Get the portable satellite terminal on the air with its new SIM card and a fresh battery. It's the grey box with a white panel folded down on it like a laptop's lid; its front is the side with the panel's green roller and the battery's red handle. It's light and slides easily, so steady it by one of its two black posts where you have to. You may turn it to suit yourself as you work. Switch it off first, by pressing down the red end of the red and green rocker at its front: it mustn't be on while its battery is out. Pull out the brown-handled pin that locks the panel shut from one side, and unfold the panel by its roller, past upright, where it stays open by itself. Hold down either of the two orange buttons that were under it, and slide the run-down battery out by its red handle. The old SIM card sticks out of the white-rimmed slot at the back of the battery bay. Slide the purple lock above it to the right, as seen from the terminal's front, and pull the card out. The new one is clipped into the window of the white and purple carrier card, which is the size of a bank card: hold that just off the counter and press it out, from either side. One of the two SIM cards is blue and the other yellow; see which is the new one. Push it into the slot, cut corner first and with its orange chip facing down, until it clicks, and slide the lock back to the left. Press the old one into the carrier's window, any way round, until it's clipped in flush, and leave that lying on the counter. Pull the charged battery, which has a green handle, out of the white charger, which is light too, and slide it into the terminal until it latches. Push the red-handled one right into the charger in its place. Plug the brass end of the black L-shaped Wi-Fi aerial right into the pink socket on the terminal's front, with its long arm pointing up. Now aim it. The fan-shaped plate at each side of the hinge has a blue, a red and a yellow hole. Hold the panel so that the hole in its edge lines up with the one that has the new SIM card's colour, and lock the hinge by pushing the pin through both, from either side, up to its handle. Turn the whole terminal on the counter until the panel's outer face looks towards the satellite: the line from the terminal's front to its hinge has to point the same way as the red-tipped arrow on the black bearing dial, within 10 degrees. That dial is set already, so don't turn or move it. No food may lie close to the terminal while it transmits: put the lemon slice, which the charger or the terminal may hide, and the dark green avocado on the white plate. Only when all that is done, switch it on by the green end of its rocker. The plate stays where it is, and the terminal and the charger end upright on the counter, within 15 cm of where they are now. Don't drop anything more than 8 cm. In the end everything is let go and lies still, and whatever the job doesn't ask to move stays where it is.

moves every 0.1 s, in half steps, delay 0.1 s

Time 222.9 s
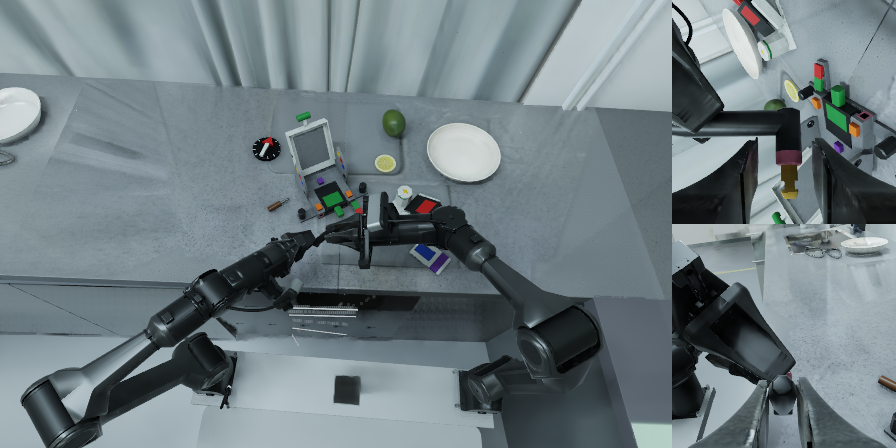C562 R497671339403524505508510599013 L488677340563543565447585495026

R500498498
L498498498
L494496495
L479492484496498500500
L463486471490494499500
L465504485476488498500
L474518506466480497500
L484530523459476495500
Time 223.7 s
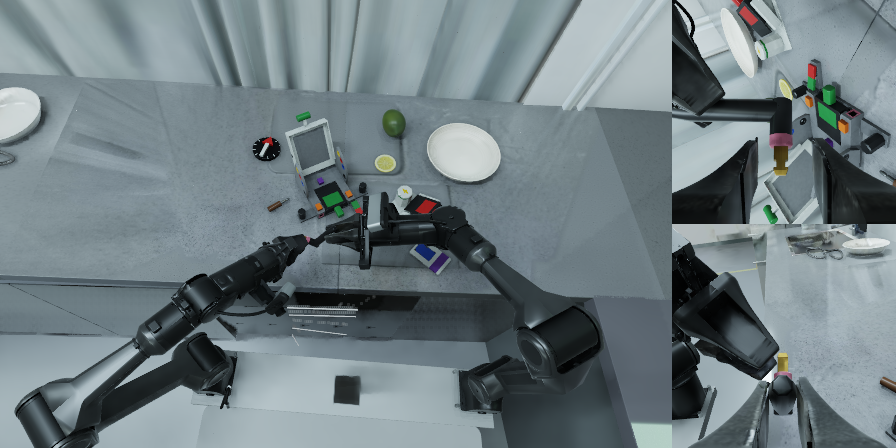C562 R497671339403523505507510599013 L484676337561545565449585488026

L488532527457474494500
L492540529455474492500
L490548527451474492500
R499512508496512494490 L488554523449474492500
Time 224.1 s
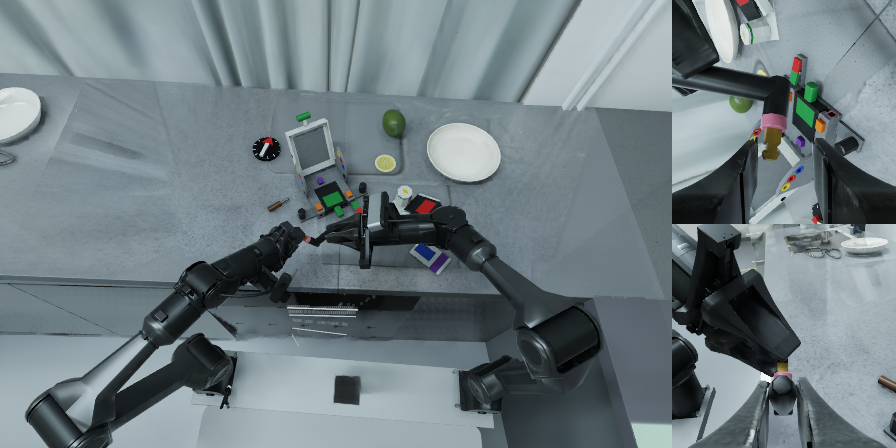C562 R497671339403524505508510599013 L483677341557553563458585467027

R500524520493526487490 L488556519447476492500
R501536530490538481490 L489556517449476492500
R505540536490544477490 L491550517451478488500
R507544540490546475490 L495540514453478486500
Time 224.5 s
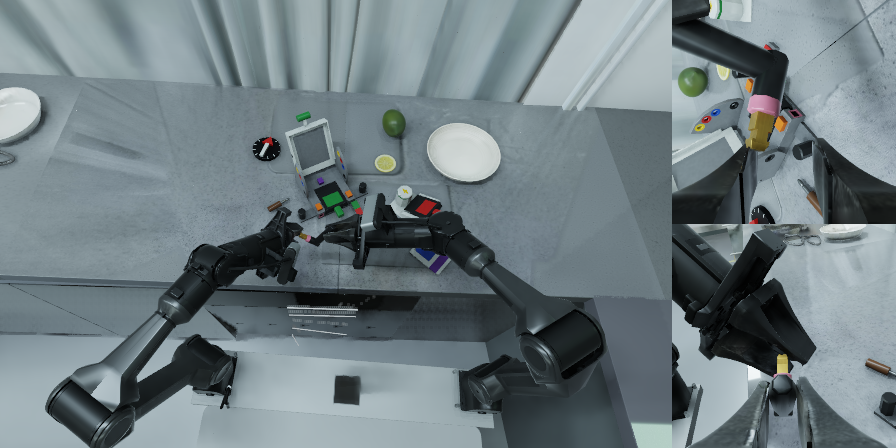C562 R496674342406530516520513597013 L481685347551565557468575442027

R510548543492548473490 L497530514452478482500
R512550543492548471490 L497522516456478478500
R514550543493548470490 L497518516456478476500
R514546545495548470490 L498516518458478473500
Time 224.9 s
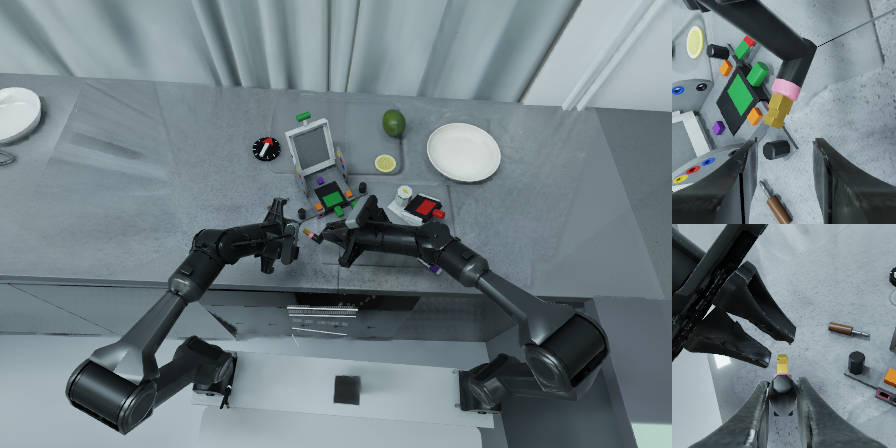C562 R496680346415542531541516590013 L480689351549571550482565426027

R514538547500546472490 L499516516457480471500
R512520547506538479490 L504510504468488479500
R512512553513534483490 L506510501468488477500
R507496554519528488490 L509504491476494482500
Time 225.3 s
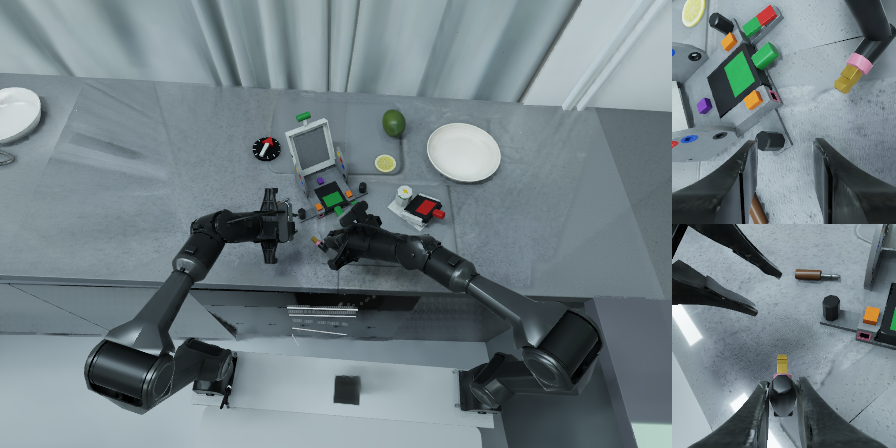C562 R498691346432562540562518576013 L478692358551573545502551414027

R501494560519534488490 L508506495470490478500
R495496563519536486490 L506510501464488473500
R489498563519538484490 L506514505459484467500
R483498562519536484490 L508516505459484465500
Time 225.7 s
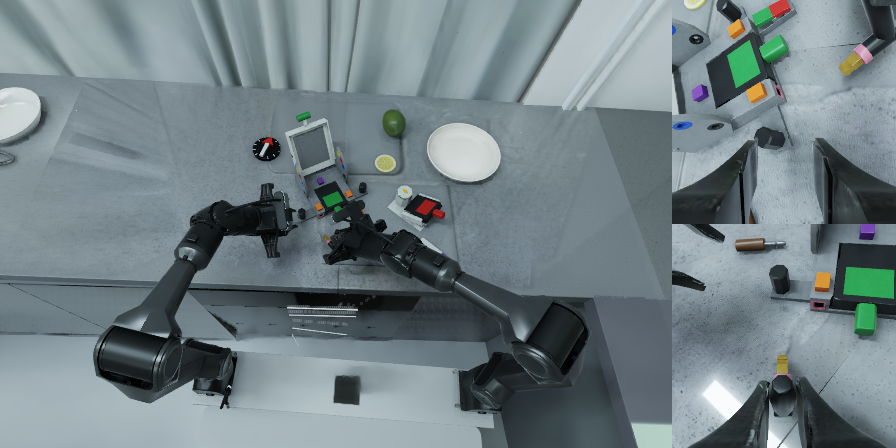C562 R502698352453573550580511560013 L477695362553574542514541410027

R479498556519530486490 L510512503461486465500
R473486540520512494490 L512508499465488469500
R472476530522498500490 L514506497469492468500
R472468524524488502490 L516506495473494470505
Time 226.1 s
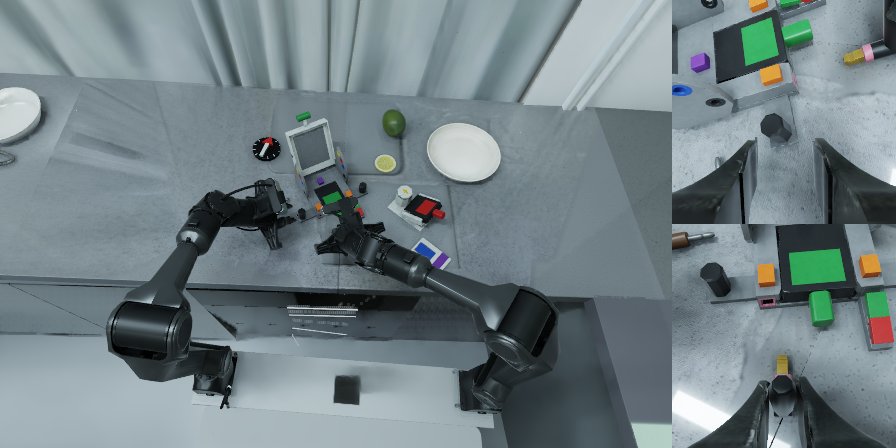C562 R503703357473578557592503540013 L476700367557573538531524408027

R472468522524484502490 L516506495475494470505
R474466522524482502490 L515504491480496472500
R474468522524482502490 L515500487484500473500
R474468520522482502490 L517498485486502475500
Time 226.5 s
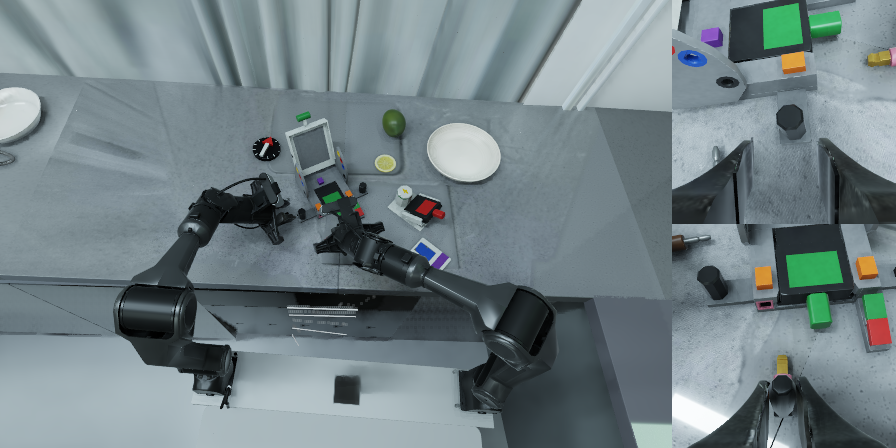C562 R503703357474577558592501539013 L474704371559571538541513410031

R477472516518486502490 L516496481488502477500
R483478511514488503490 L518496478488502477500
R489484507510492501490 L518494478488504479500
R494490504506496499490 L518492478490504479500
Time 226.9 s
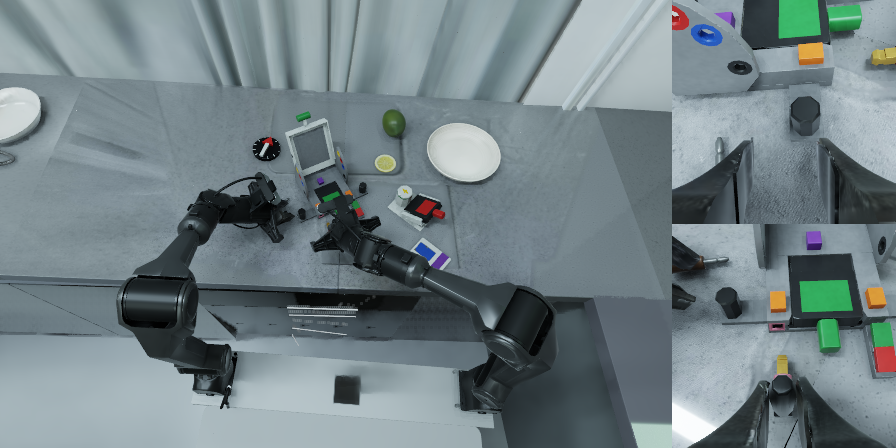C562 R500700359470573562590500545013 L473707373560570538546508412031

R500496502 L520488476490506479500
L524482474492508481500
L526480472492510481500
L526476470495510482500
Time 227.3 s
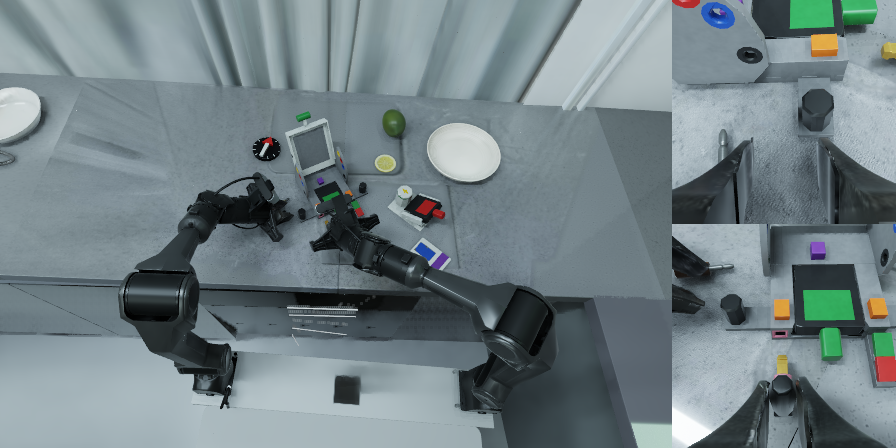C562 R500699360469571563589499546013 L472709374561569538549506413031

L526476470495510482500
L525476468495510482500
L527474468495512482500
L525476468495512484500
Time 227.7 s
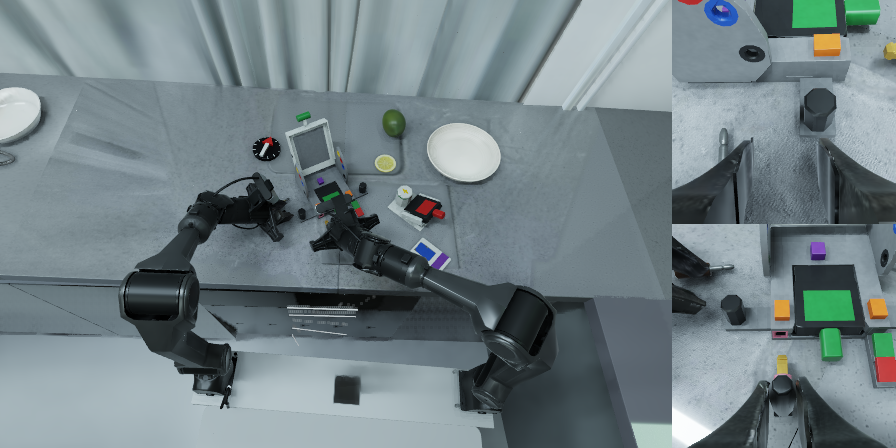C562 R500699360469571563589499546013 L472709374561569539550504413031

L524478472495512486500
L520486476495510490500
L515492483498508494500
L509496487498506496500
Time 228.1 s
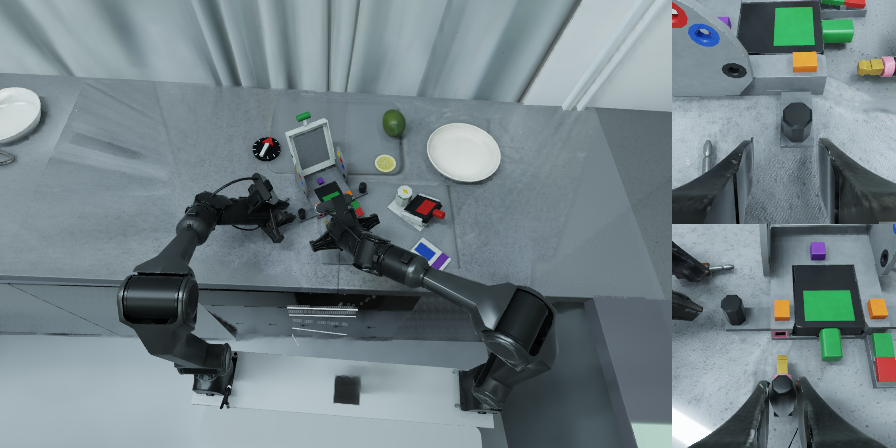C562 R500699360469571563589499546013 L474706372566566536547501412031

L505498494
L504500498
hold
hold
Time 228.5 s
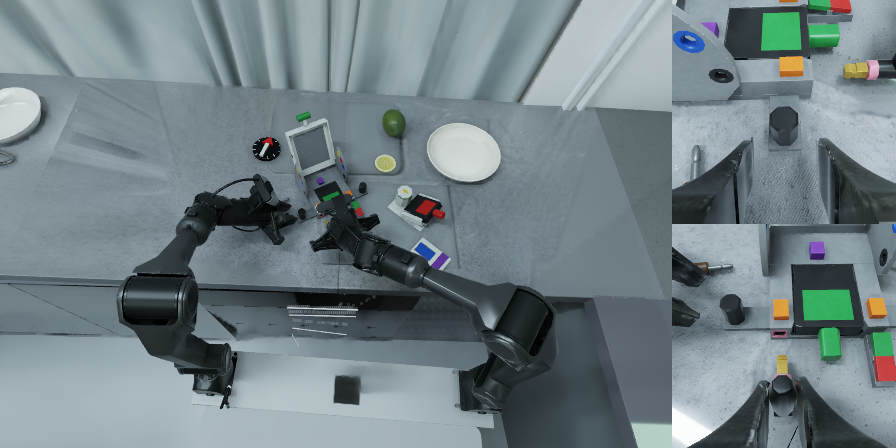C562 R500699360469571563589498546013 L475706371568565534545500411031

hold
R495504508502498504490 L511506507
R489508515504498504490 L519512512
R487510517504498506490 L519514516
R491514517 L518516519
R495512516 L514514519
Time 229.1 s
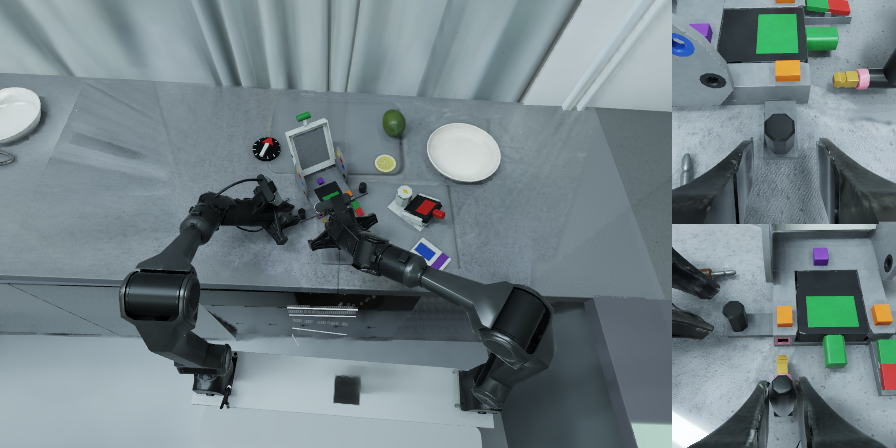C562 R499700361468570564589499546013 L477707371568565533545498411031

R497510512 L513514517
R497508512 L511514515
R497506512 L511514513
R497502510 L511512513
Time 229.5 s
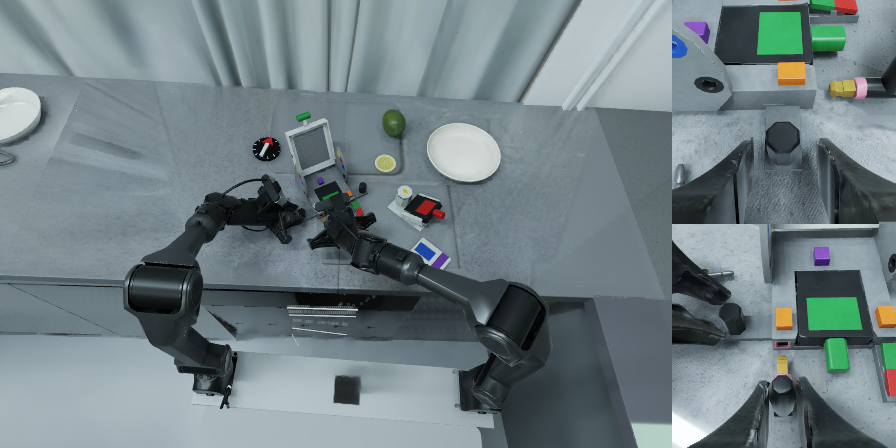C562 R498701362467570564589500546013 L479710373568565533545498411031

R497500508 L509510511
R499500506 L507506509
R498500504 L505502508
R498500504 L503500508
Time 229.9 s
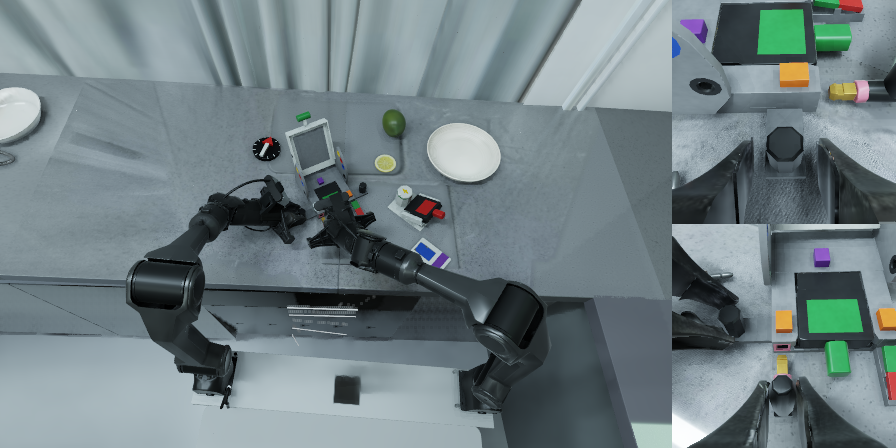C562 R498702363467570564589500546013 L480711373568565534546498411031

R498500504 L502500506
R500500504 L502500506
L502500504
L500500504
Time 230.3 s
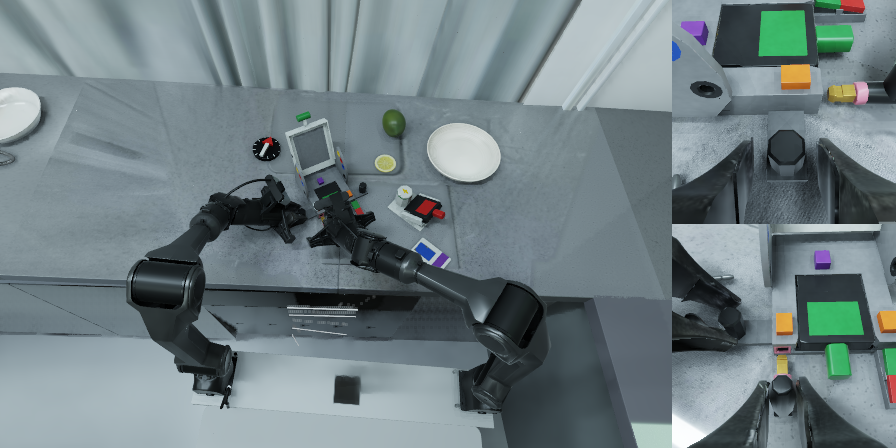C562 R498702363467569564589500546013 L481711374568565534546499411031

hold
hold
hold
hold
R498502502 L500502500500500500468
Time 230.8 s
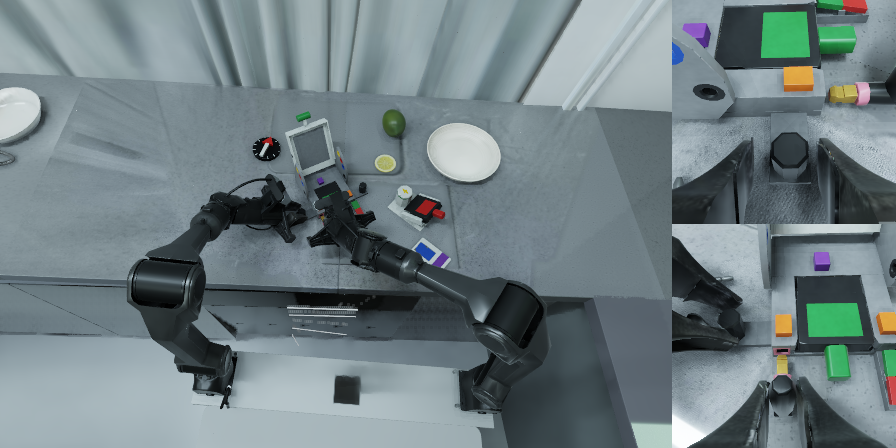C562 R498701364467569564589500546013 L481711374567565534546500411031

R497502506 L500502500500500500468
R499502506 L500502500500500500482
R498498504 L498502500500500500483
R498496502 L500502500500500500483
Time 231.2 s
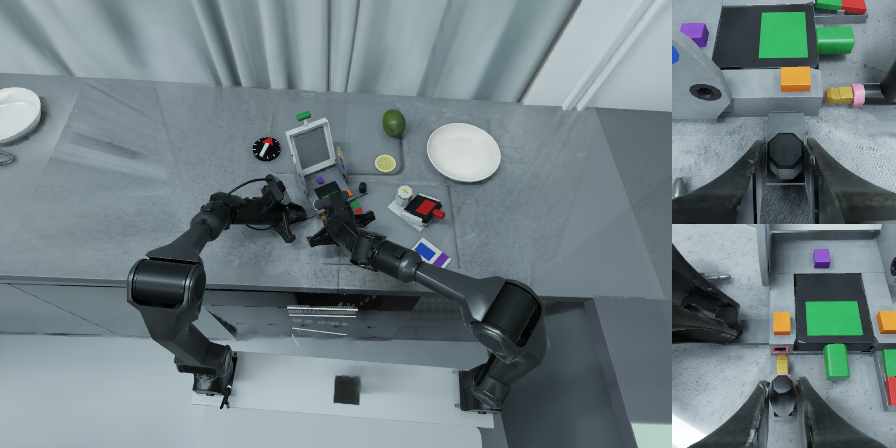C562 R498702364467570564589500546013 L481711374567565534545500411018

R496496500
R496496500
R498496500
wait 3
R498498500
R496498502
R494498504
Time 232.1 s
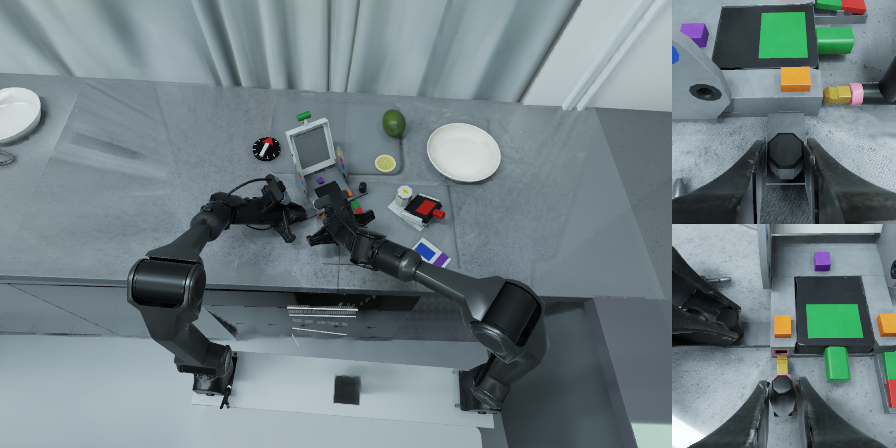C562 R497702364467569564589500546013 L481711374568565534545500411018

R495500506
R497502508
R497502508
R497500506
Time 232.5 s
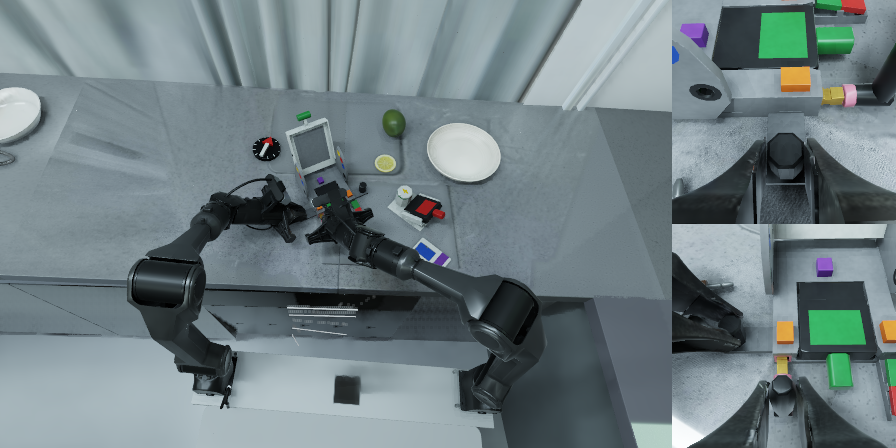C562 R496702366467569564589500546013 L481711374568565534545500411018

hold
hold
hold
hold
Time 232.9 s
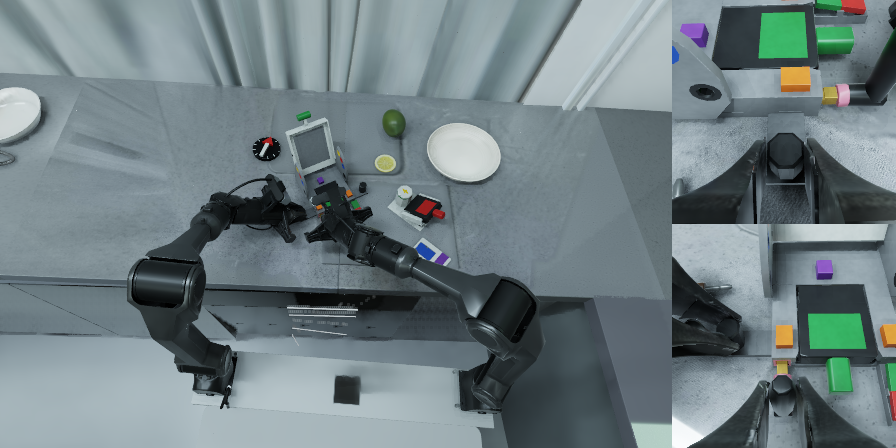C562 R496702366467569564589500546013 L481711374568565534545500411018

R496498504 L500502498
R495496510 L502502496500502500490
R493494513502502500490 L504502496
R493498515 L503500494500506500490
R493498515 L505500494500506500490
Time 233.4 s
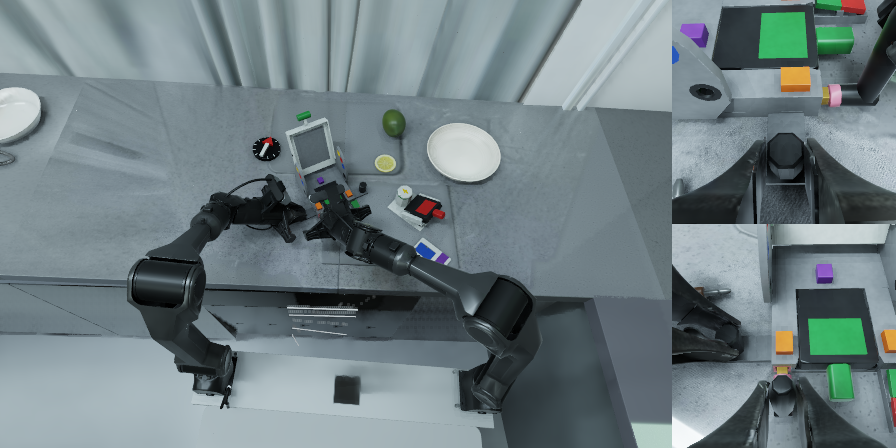C562 R495702368467570564589500546013 L481711375568565534546500411018

R491500517502502502490 L507500491500508500490
R493500515 L507500491500508500490
R497500510 L507500491500508500490
R497498508 L507502489500508500490
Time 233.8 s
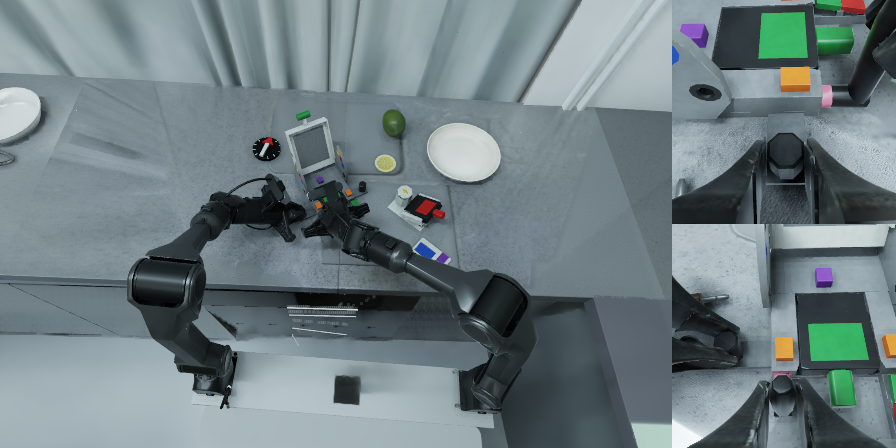C562 R495702369468570564589499545013 L481711375568565535546500411018

R497498506 L507500489500508500490
R497498506 L507500489500508500490
R497500506 L507500489500508500490
R497498506 L507500489500506500490
R497498506 L507500489500506500490
R497498506 L507500491
R500498500 L501500494500502500490
R502500496 L498500498500498500490
R502500496500500502514 L498500498500498500509
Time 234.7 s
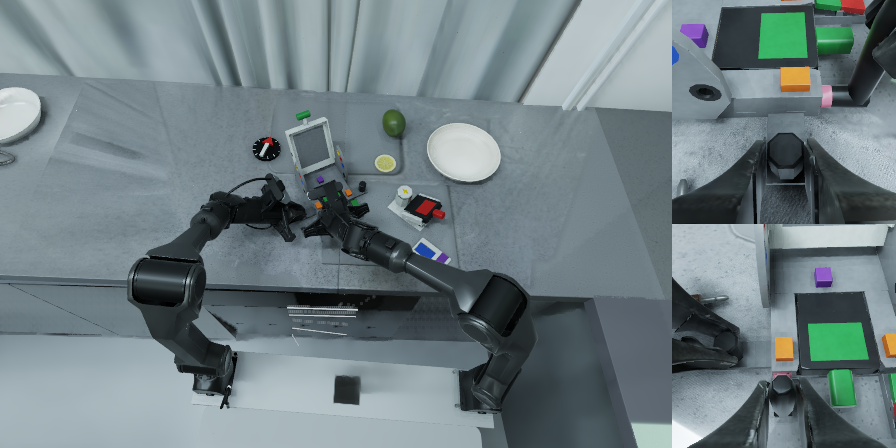C562 R495702369468570565590500544013 L481711375568565535546500411018

hold
R502500498502498502496
R506502498500500500489
R508504497500500498495
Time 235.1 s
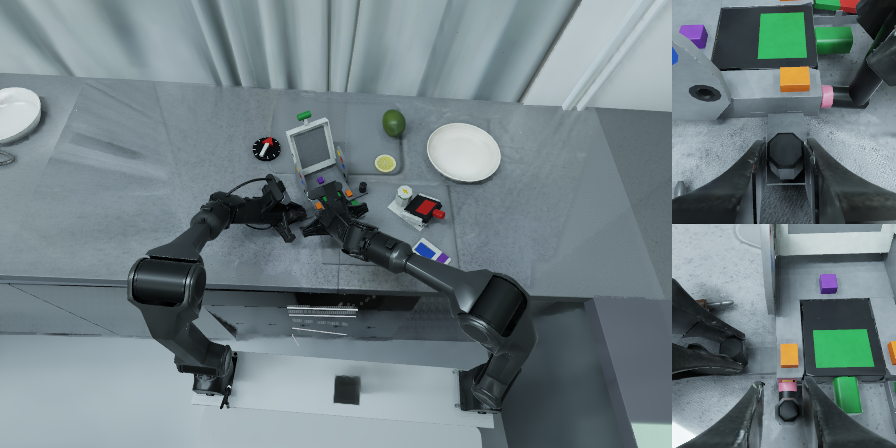C562 R494701369467568565589501545020 L481711375568565534544500410018

R508504495
R508502495
R506502498
R504498500500500500515 L498500502498496500514
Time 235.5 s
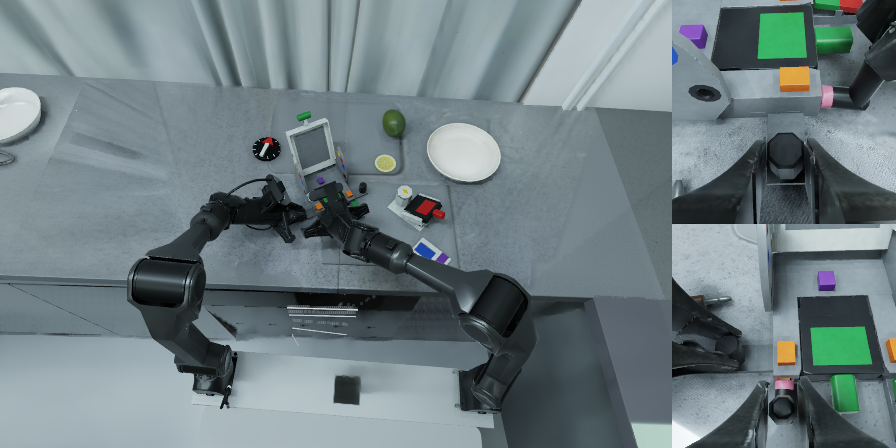C562 R494702369467569565589501545014 L481711374568565534544500410018

R502494500500500500515 L498502504500496500514
R500494500500500500508 L497498506500496500508
L495492512
L495492512
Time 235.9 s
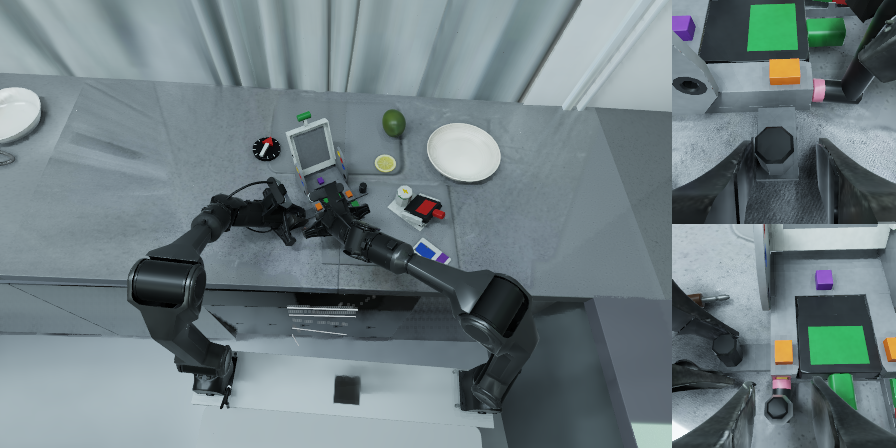C562 R495702369467569565589500545029 L481712373568566533544499410031

L497492512
R503486492 L488482505
R509474483 L480474498
R512466477 L477466492
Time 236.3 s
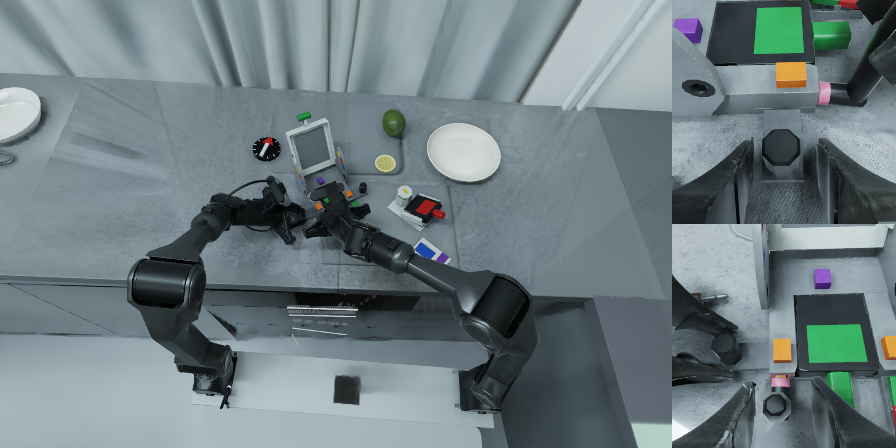C562 R495701369468569565590500544029 L481711374567566534545500411031

R512466471 L481460490
R514470471 L479462492498500500500
R516476471 L473466494
R518470470 L454480504496494504500
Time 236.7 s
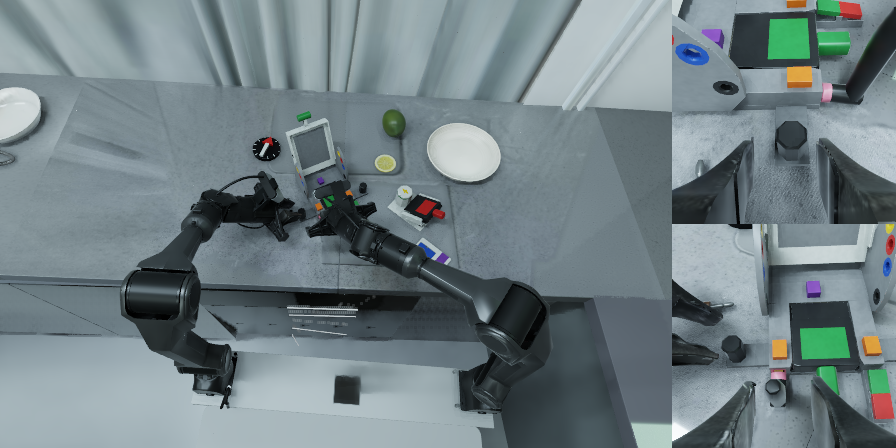C562 R498693365467568565590501544029 L477706373567566535546500411031

R519466468 L437490511495490506500
R515454483504498498500 L421500519495488508500
R510444497508498501500 L415506521495486508500
R500456504508498501500 L437508515495490506500
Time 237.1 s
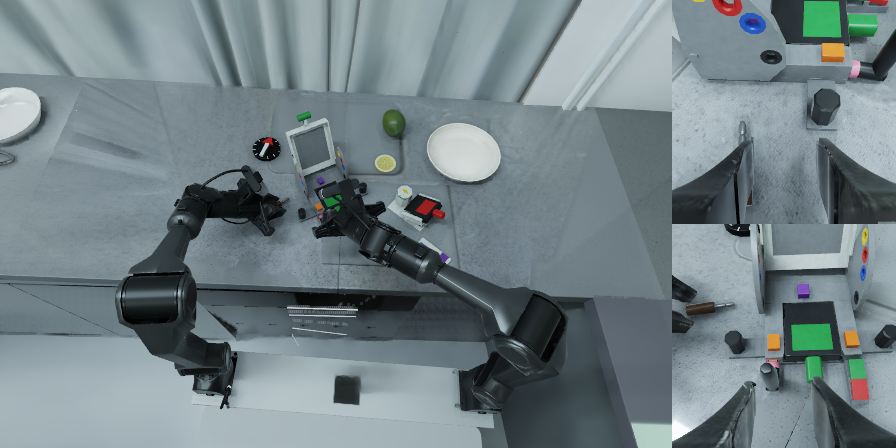C562 R501687362467568566590501544029 L468704375563568537551500414031

R492452525512498503507 L459520511494492504500
R490450543514498505507 L473530508494496502500
R487442557519498506500 L477536508496496502500
R486464547514498503500 L480530506
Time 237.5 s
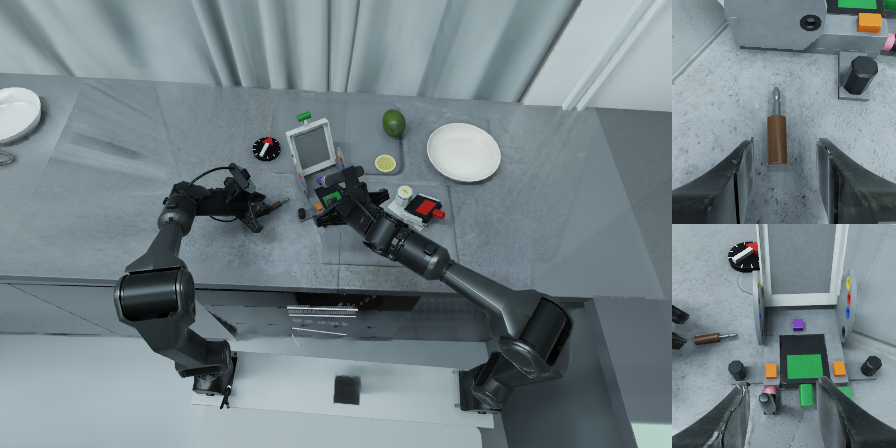C562 R502675365465561571590500544035 L459706377559571539555500416031

R478472554514498505505 L488522503
R473470564517496507505 L492514503
R470462579521496508500 L494512502
R475472560518496504500 L494512502
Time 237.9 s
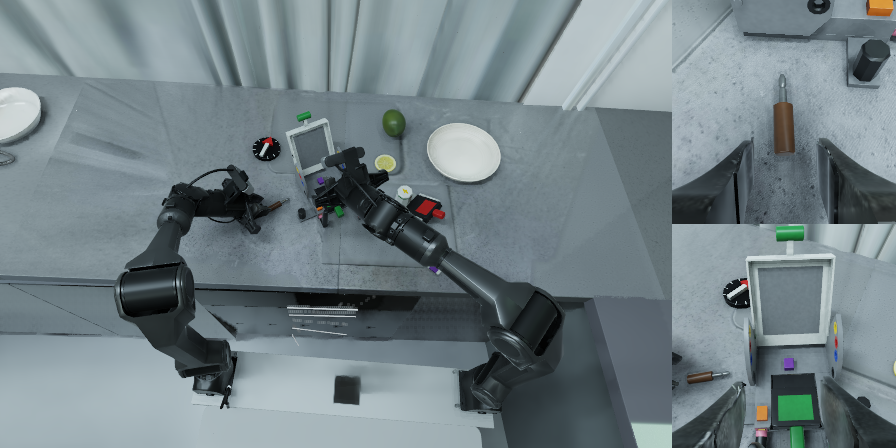C562 R500668374464555575590500543040 L458707377558572539555501416031

R473472558519496506500 L496512502
R471466565521496508500 L496508502
R469456579525494508500 L498504500
R475464562521494506500
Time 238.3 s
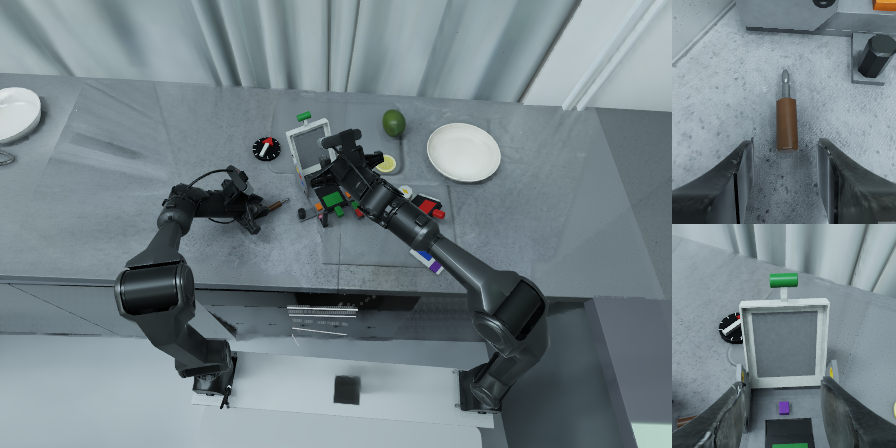C562 R498664384462548579590500543040 L457709378558572539556500417031

R473474564521494506508
R466478571521496508508
R461478584523496512500
R469482563519494508500
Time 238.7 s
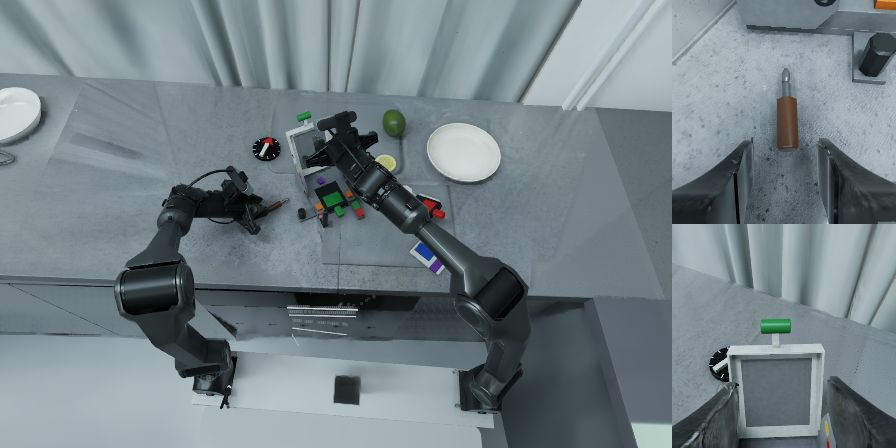C562 R495661396461540583590498543047 L457709378558572539556500417031

R469496557517494507500
R464502551515494507500
R462504547515494509500
R467510535513494507500
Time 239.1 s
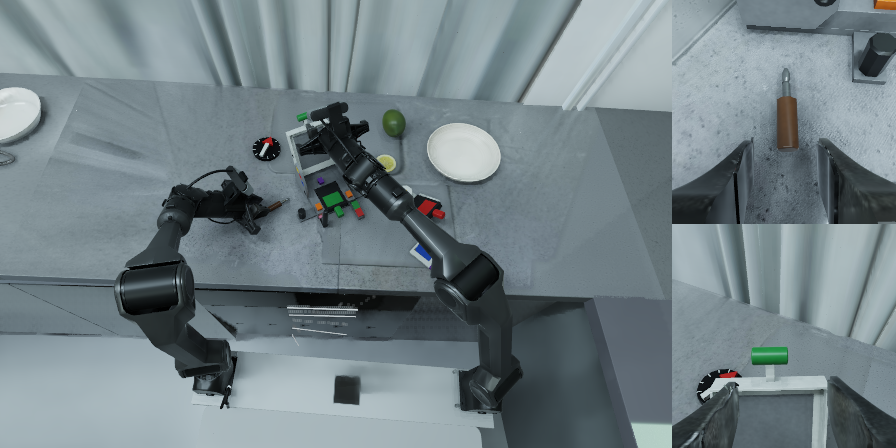C562 R491664405461536585590497543047 L457709378558572539556500417031

R476508522511496507500
R479500514511496507500
R483492507511496509500
R482488505509494507500
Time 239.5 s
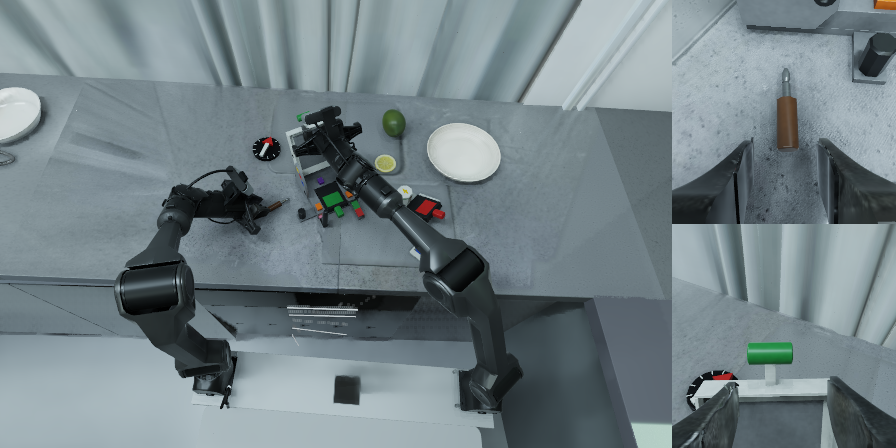C562 R488672410461535585590496543047 L457709378558572539556500417031

R482490502509494507500
R484492501506494505500
R484492501507494507500
R484492501506494505500
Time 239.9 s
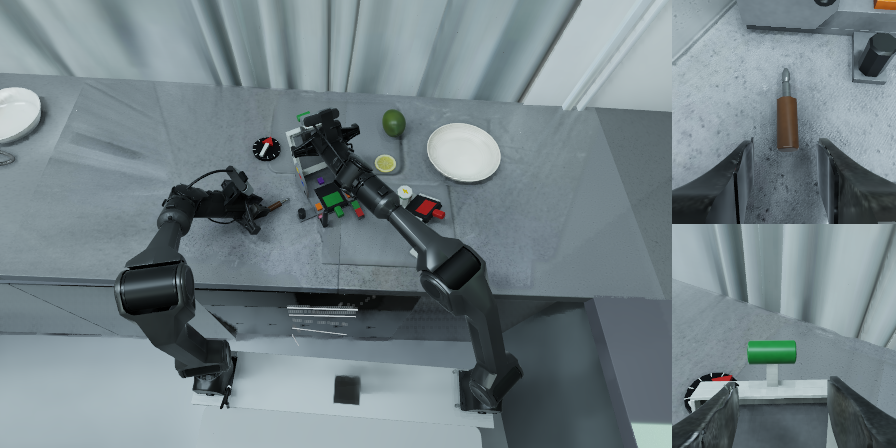C562 R487674411460533585590496543047 L457709378558572539556500417031

R486490501507496507500
R490486499506496505500
R490480497506496505500
R490478495506494505500
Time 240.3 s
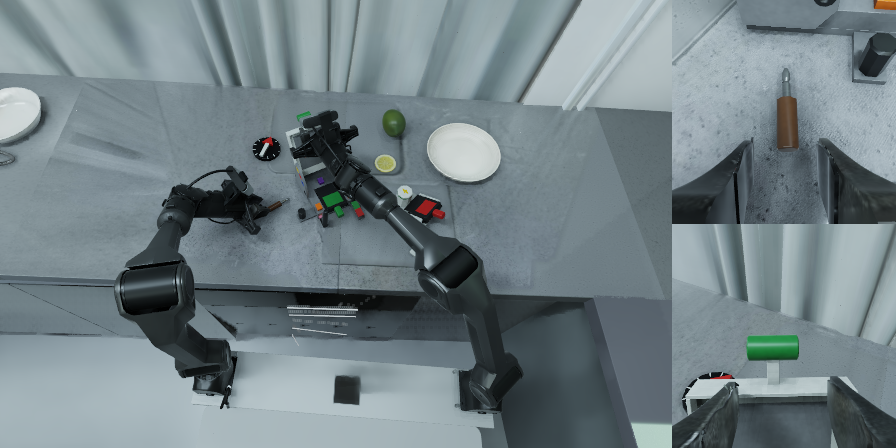C562 R487676412461533586590497543047 L457709378558572539556500417031

R490478495504494506500
R490478495504494506500
R494480495504496504500
R496482496
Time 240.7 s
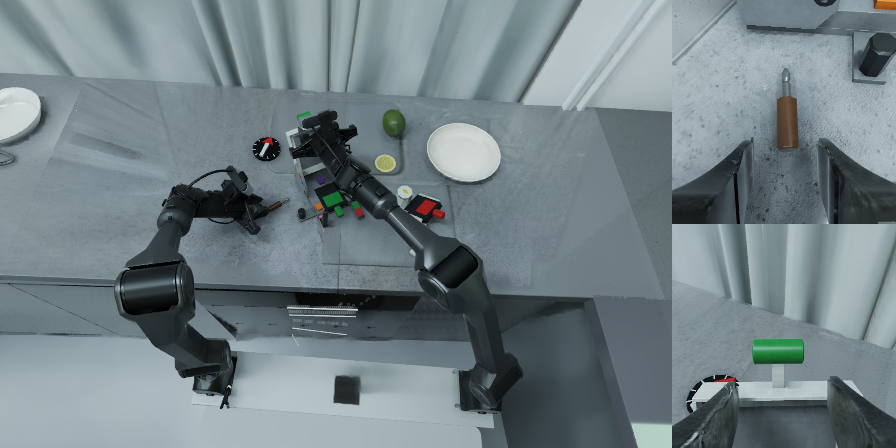C562 R486675412459532585590497544047 L457709378558572539556500417031

R498486496
R500488498
R500488498
R500490498
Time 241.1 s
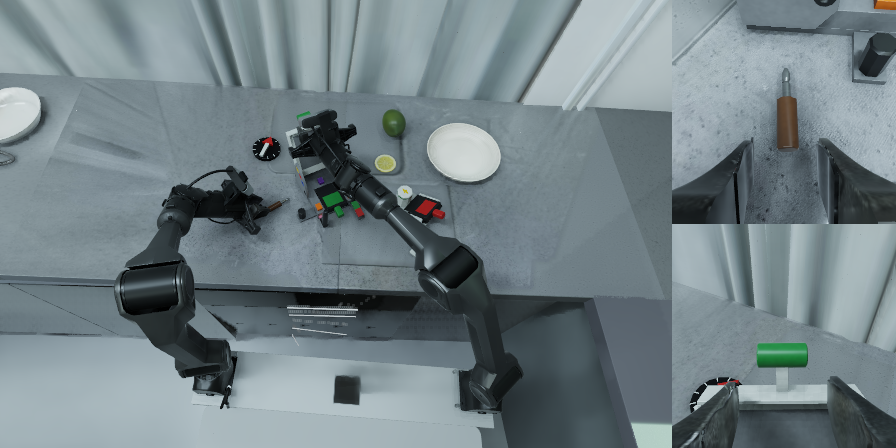C562 R485674412458531585589497545047 L457709378558572539556500417031

R500494498
R500496498
hold
hold
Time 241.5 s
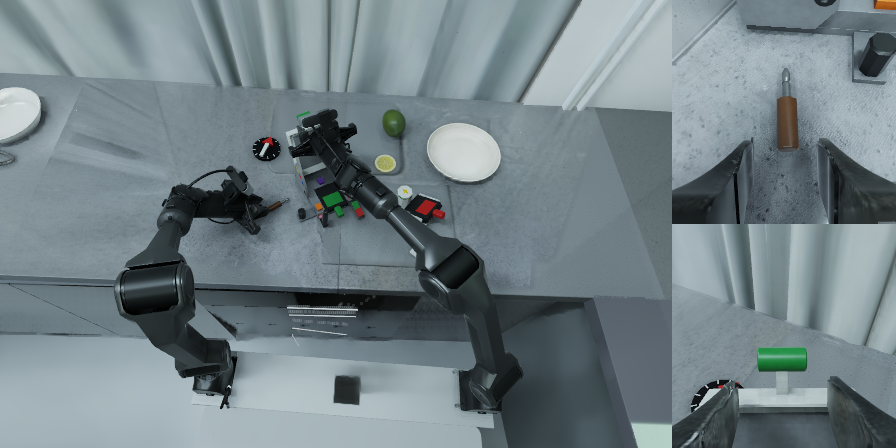C562 R485673412458530585589497545047 L457709378558572539556500417031

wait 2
R493496511504500504500 L509510507
R490490521509500507500 L515516511
R490492521509500507500 L515518513
R490508523506500503500 L517518511
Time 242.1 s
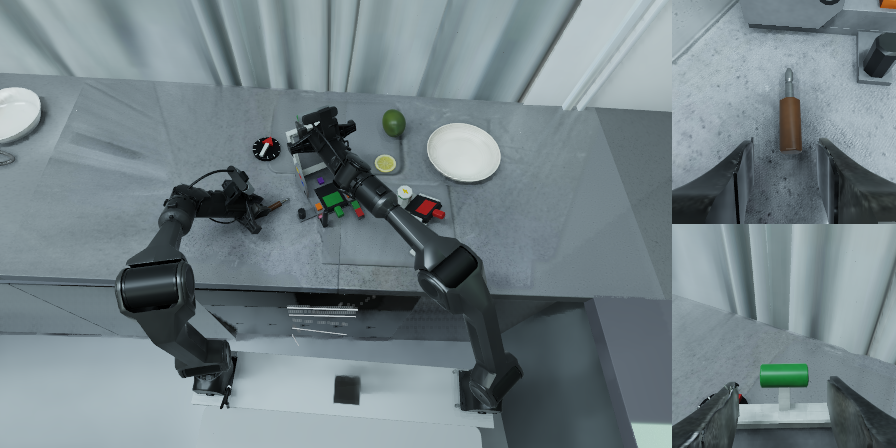C562 R484670413457526586589499545047 L458710379557572539557500418031

R494520525506500501500 L517518509
R496522524506502503500 L517518509
R498520524504502504500 L517516509
R500516520 L513512507
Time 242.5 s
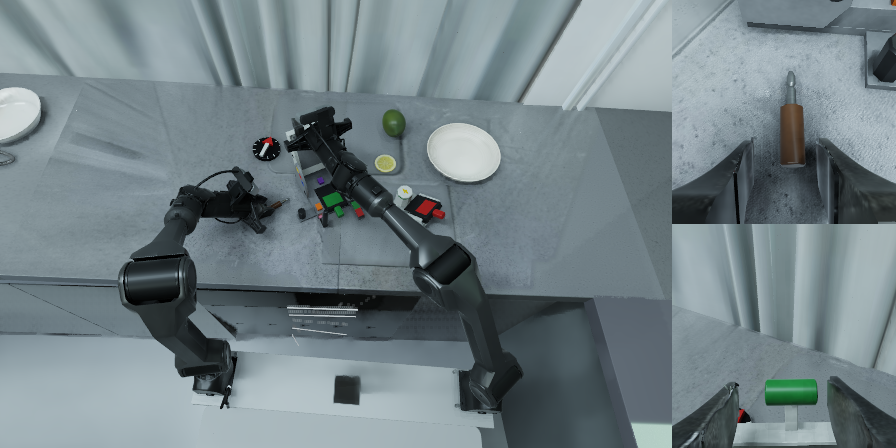C562 R482671415455521587589500546047 L460713380557572539557500418031

R504518520 L512510505
R506522520 L512510503
R507520515 L510506503
R507518513 L508504501
